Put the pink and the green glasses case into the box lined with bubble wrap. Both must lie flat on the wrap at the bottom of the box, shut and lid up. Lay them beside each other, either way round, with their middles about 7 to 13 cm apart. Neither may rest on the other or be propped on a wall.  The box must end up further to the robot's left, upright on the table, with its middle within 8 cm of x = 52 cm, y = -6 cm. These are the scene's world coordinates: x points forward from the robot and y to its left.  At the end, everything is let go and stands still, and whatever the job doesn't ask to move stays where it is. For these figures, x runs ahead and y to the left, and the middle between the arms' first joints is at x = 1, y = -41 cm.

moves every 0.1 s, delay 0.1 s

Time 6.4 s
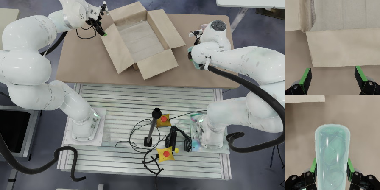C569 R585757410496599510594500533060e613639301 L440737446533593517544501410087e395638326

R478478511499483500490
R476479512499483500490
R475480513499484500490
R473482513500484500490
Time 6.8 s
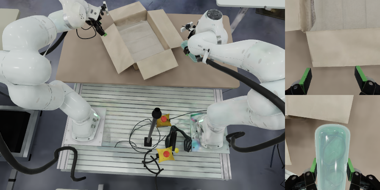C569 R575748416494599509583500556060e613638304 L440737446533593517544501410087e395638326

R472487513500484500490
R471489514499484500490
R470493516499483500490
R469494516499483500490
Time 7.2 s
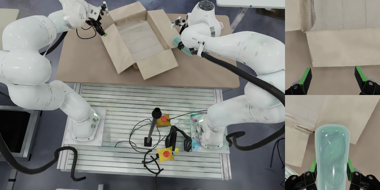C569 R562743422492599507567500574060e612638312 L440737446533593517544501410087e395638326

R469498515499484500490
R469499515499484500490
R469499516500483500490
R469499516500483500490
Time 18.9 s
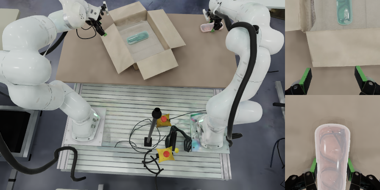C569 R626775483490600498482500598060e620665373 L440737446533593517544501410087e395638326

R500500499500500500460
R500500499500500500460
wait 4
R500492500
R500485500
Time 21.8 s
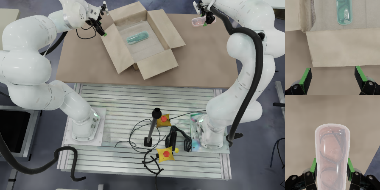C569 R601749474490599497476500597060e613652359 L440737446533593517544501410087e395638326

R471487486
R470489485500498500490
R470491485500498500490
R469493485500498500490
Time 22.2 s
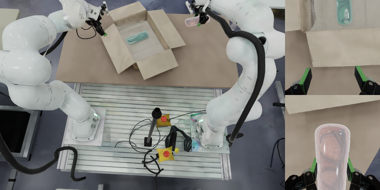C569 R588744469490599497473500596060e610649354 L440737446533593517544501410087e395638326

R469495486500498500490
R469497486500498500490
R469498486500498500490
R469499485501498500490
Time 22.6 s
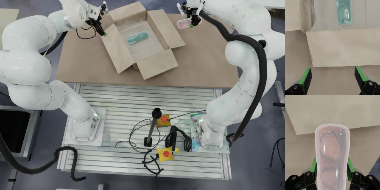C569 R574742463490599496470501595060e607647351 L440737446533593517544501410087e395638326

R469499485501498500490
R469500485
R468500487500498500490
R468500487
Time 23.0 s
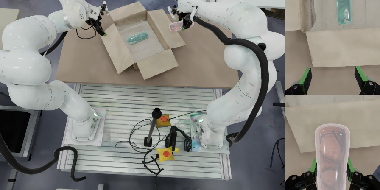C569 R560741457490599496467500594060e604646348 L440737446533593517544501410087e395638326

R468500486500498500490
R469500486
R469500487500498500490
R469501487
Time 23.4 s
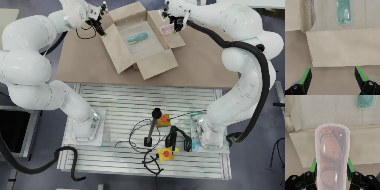C569 R547741452490599496464501593060e602646348 L440737446533593517544501410087e395638326

R468501487501498500490
R467500488
R467500488500498500490
R468500488
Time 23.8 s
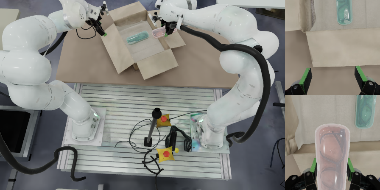C569 R533741446490599496461500592060e599647347 L440737446533593517544501410087e395638326

R468501488500498500490
R468500487500498500490
R467502487500498500490
R468506488
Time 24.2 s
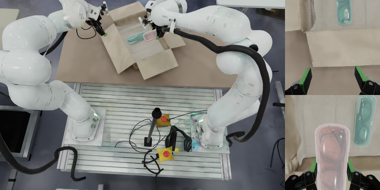C569 R519742441490599495458500591060e595648349 L440737446533593517544501410087e395638326

R469508488500498499490
R474516490
R479524493
R483530495
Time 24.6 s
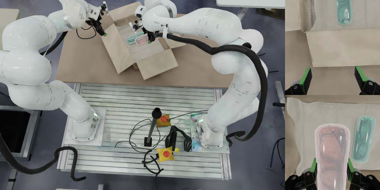C569 R507746436491600495456501590060e591651351 L440737446533593517544501410087e395638326

R489529497
R494527498
R500527501
R500525502
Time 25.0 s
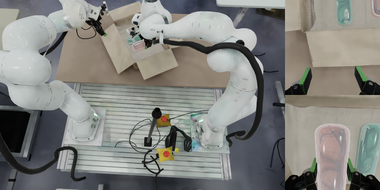C569 R503758435491600495456501590060e588654355 L440737446533593517544501410087e395638326

R500517501
R500513500
R500511500
R500512501
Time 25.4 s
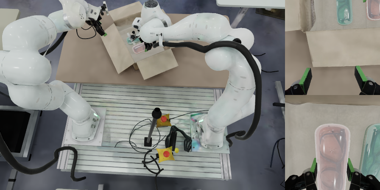C569 R503766435491599495456501590060e587656357 L440737446533593517544501410087e395638326

R500510501
R500508500
R499506500
R500506501
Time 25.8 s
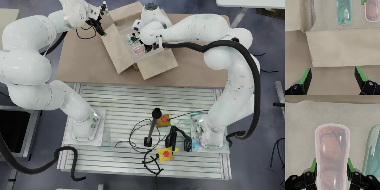C569 R503769435491599495456501590060e586657358 L440737446533593517544501410087e395638326

R500507501
R500507501
R499505500500500501520
R500501500500500500521
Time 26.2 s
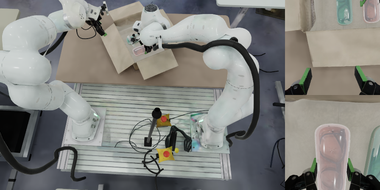C569 R503772435491599495456501590060e586658359 L440737446533593517544501410087e395638326

R500500500500500500521
R500500500500500500514
R500500500500500500505
hold
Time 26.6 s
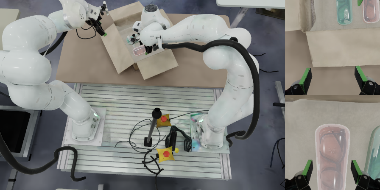C569 R503772435491599495456501590081e586658359 L440737446533593517544501410087e395638326

hold
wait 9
R501487500 L512501507498500503500
R501475500 L525502514496500507500
R504464498500500500507 L530503518496500508500
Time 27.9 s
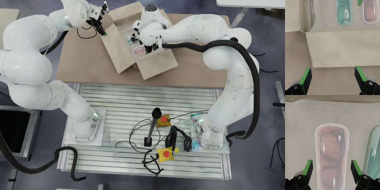C569 R503769435491599495456500590081e586657358 L443737447531594515544500410087e397638328

R506465496500500500507 L523503516496500506500
R507467496500500500506 L514501510497500505500
R506478497 L510499506498500504500
R512480494 L515501508498500504500
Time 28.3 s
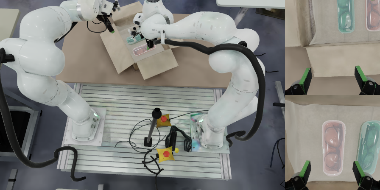C569 R505754434491599496457500590088e590652352 L452738453522597511543500410087e406638337

R518480492 L515502510498500504500
R524473490 L518501512497500505500
R517480492 L515501508498499504500
R516485492 L512503508498499504500
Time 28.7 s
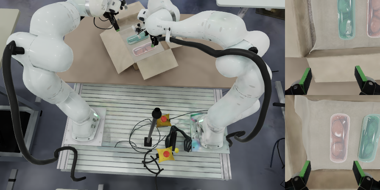C569 R512745431491599496457500590088e594647345 L459739456516598508543500410087e412639342

R520484492 L513503509498500505500
R527475489 L520504511497500506500
R519480490 L516504509498500504500
R517486491 L509508506498500504500
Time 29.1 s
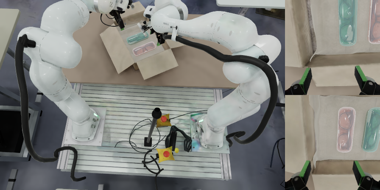C569 R520736428491599496457500590088e598643337 L466740459510599505543501410087e419641348

R520485492 L505513504497500504500
R527475490 L510518507497500505500
R519480491 L510514507498500504500
R517485492 L504509502499499503500
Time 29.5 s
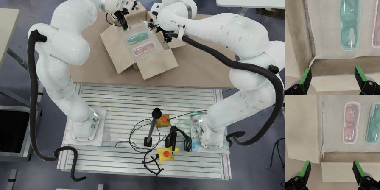C569 R528728424491599496457500590088e602640328 L469746461504600502543500410087e424644353

R520485493 L499507499499499502500
R527476490 L499512500499500502500
R519481490 L501511501
R517486492 L501513502
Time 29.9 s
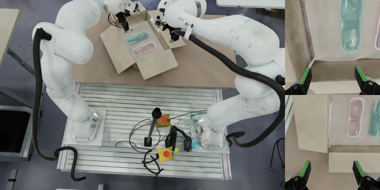C569 R537719420491599496456500590088e605638321 L469750461500600500543500410087e427646356

R519485493 L500516500
R525477491 L500523500
R523477489 L502526501
R512491494 L492515505
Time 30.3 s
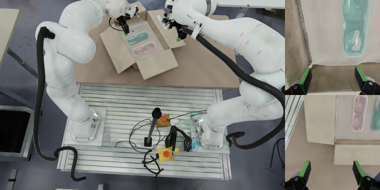C569 R545711417491599496456500590088e608638314 L469757461500600500543500410087e428647358

R504500499 L480504508
R499504501 L475497508
R499501502 L480498504
L483501501
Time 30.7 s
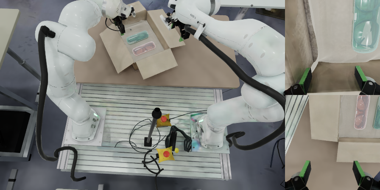C569 R547710416491599495456500590088e609638311 L461759464500600500543500410087e428647359

L478501502
L469501502
L466500502
L465501501
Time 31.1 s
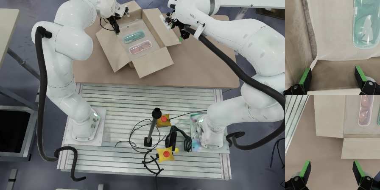C569 R546710416491599496456500590088e609638312 L451760465500600500544500410087e425647359

L465500501
L464501501
L464500501
L464501501
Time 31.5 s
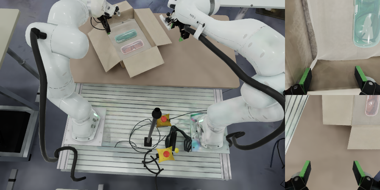C569 R547710416491599496456500590088e609638312 L437760466500600500544500410087e421645358

L464500501
L464500502
L464500502
L465501501
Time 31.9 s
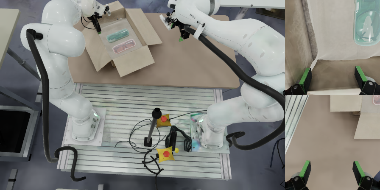C569 R547710416491599496456500590088e609638312 L422760467500600500543500410087e417645358

L467501501
L469501501
L482501502
L484501502
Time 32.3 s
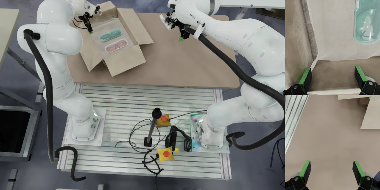C569 R547710416491599496456500590088e609638312 L408760468500600500543500410087e415645359

L485501502
L480501502
L484501501
L491500502
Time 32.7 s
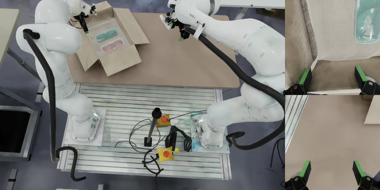C569 R547710416491599496456500590088e609638312 L402760468500600500543500410087e414645360

L493500502
L491500501
L491501501
L492501501
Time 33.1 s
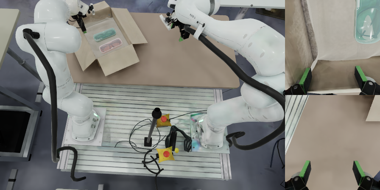C569 R547710416491599496456500590088e609638312 L399760468500600500543500410087e413646360

L492501501
L494501501
L497501501
hold
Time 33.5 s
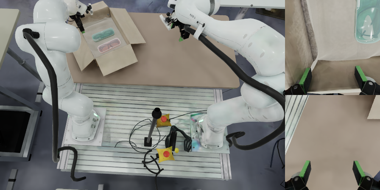C569 R547710416491599496456500590088e609638312 L396760469500600500543500410087e413646360

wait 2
L509485498
L517471494
L522451491503500494500
L520445490506500487500
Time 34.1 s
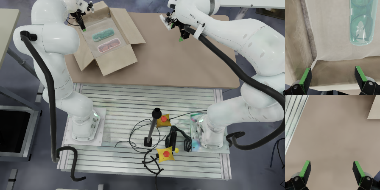C569 R547710416491599496456500590088e609638312 L401752468502600501543500410087e412644357

L511459492506500487500
L508476494504500491500
L512481498504500491500
L513473498506500489500
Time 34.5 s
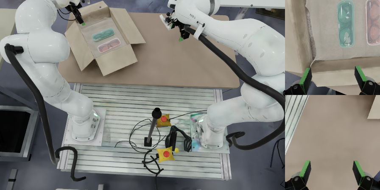C569 R547710416491599496456500590088e609638312 L406736466518598509543500410087e406640345

L506478495504500492500
L501494495
L501506500
L502503503
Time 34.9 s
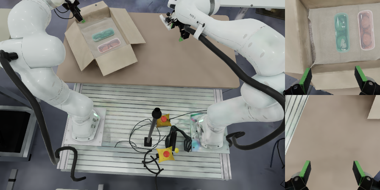C569 R547710416491599496456500590088e609638312 L408729464527596512543500410087e404639340

hold
hold
hold
hold
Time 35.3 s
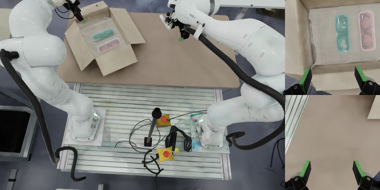C569 R547710416491599496456500590088e609638312 L408730465527596512543500410087e404639341

hold
hold
hold
hold
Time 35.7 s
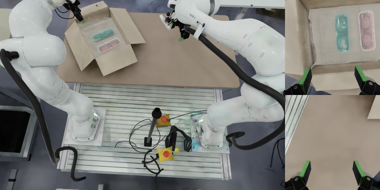C569 R547710416491599496456500590088e609638312 L408730465527596512543500410087e404639341

hold
hold
hold
hold
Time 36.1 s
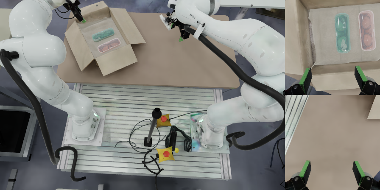C569 R547710416491599496456500590088e609638312 L408730465527596512543500410087e404639341

hold
hold
hold
hold
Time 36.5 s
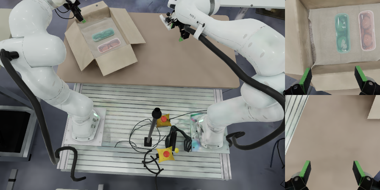C569 R547710416491599496456500590088e609638312 L408730465527596512543500410087e404639341

done
